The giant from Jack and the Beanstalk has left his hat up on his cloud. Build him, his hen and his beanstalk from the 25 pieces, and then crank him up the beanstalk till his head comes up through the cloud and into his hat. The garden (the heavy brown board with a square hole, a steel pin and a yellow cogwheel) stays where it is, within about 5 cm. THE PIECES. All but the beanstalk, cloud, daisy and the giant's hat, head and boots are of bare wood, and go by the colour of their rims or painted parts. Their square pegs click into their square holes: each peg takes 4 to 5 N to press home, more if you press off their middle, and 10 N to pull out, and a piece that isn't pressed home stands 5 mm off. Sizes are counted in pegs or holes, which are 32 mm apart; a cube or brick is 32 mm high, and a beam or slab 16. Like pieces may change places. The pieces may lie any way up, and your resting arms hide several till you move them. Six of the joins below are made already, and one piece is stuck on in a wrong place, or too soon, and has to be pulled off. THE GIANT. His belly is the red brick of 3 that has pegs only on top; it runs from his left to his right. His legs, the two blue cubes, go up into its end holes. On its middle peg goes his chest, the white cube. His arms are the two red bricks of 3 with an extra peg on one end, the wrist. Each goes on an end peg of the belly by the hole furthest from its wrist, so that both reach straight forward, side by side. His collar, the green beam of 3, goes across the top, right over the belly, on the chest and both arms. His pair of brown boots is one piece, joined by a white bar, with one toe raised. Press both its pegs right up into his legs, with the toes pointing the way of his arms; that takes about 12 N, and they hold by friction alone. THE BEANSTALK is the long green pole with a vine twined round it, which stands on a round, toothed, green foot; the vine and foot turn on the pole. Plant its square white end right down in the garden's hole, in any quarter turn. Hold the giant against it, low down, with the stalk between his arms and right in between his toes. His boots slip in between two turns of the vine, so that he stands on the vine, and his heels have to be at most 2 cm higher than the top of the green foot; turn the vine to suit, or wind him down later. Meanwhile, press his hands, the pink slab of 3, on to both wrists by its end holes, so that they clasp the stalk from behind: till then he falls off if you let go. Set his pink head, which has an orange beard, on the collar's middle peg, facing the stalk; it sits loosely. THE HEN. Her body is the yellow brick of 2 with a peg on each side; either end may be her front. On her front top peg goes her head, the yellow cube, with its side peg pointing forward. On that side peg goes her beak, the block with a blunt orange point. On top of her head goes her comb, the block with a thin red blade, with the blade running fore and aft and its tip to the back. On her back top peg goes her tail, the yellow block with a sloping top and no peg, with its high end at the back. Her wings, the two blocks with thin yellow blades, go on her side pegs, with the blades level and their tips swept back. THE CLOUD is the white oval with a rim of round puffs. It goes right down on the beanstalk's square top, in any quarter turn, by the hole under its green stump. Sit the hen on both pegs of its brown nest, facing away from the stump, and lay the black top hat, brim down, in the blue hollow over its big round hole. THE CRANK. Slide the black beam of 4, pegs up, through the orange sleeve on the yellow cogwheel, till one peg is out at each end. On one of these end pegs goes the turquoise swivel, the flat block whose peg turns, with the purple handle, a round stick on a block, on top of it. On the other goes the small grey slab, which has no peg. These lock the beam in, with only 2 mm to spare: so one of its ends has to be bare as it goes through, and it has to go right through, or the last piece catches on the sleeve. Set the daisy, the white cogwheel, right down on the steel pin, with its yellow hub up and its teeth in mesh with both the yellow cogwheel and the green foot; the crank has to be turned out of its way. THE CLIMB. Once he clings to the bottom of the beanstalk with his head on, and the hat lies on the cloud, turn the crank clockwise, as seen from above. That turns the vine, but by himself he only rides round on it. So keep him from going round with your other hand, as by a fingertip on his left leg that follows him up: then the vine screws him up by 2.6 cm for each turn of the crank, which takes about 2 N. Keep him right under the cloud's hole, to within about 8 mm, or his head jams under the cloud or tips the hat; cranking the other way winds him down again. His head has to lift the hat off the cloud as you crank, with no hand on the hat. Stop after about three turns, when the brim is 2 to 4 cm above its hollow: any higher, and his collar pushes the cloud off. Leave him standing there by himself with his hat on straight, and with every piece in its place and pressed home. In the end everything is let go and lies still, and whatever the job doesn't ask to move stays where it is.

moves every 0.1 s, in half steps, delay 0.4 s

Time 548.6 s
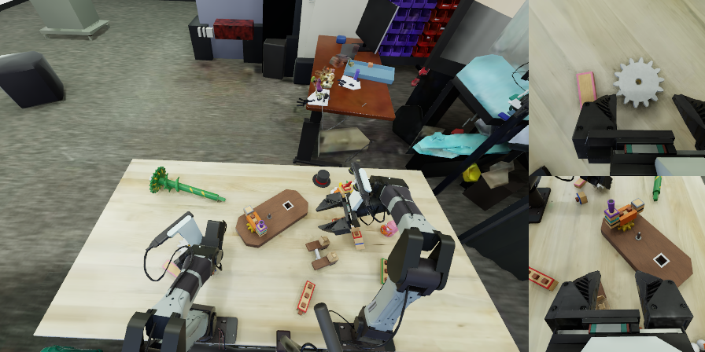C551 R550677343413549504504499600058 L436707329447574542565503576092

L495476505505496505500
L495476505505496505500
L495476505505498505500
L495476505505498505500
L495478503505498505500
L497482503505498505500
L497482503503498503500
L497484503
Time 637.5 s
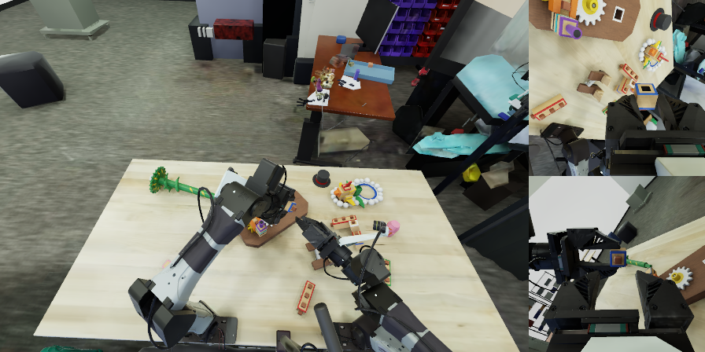C551 R529650331438493578547576545059 L521651340547577542545437564031

R493502509
R487502517
R479490530501502502500
R478478535505502505500
R479458530509502507500
R483444524512502510500
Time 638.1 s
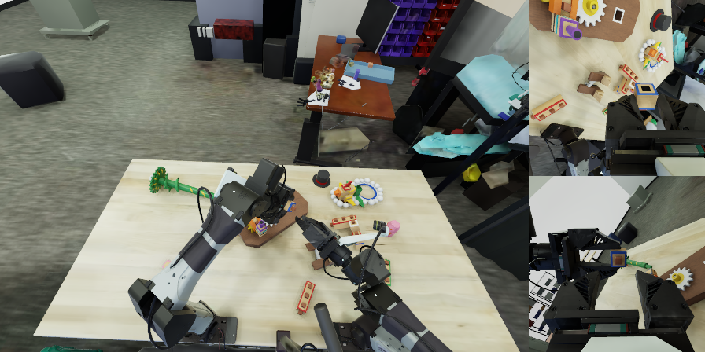C551 R529650331438493578547576545059 L521651341547577543545437564031

R484434518514502510500
R484448518510502507500
R487464517507502504500
R490468514505502504500
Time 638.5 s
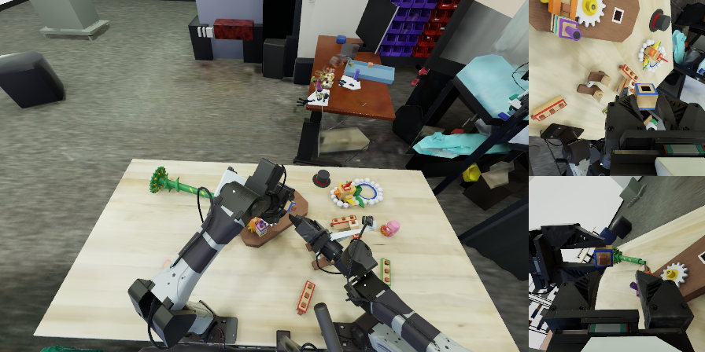C551 R525656336438498578549577541059 L521650341547577543545437564031

R488468513505500504500
R488468513505500504500
R486470515
R489470509 L507500496
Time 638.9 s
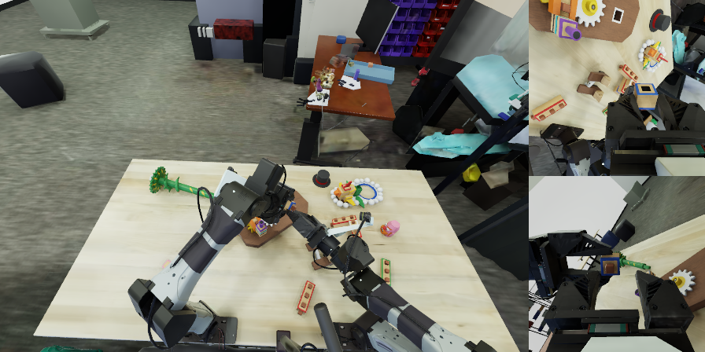C551 R523653339438496578548577542059 L521650341547577543545437564031

R492470508 L508500494
R495470505 L510500493
R495470505 L508502494
R495472505 L508502494
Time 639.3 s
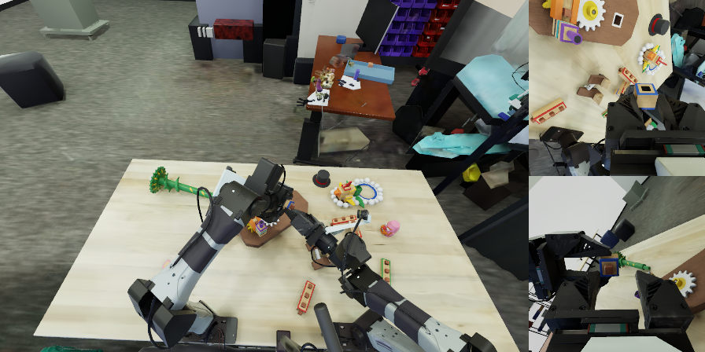C551 R522653340438496578548577542059 L520651342545577545545437564031

R495470505 L508502494
R495472505 L510502493
R495472505 L510502493
R495472505 L510502493
R495472505 L508502494
R495472505 L508502494
R493474502 L508502494
R496482501 L508502494
R500496500 L508502494
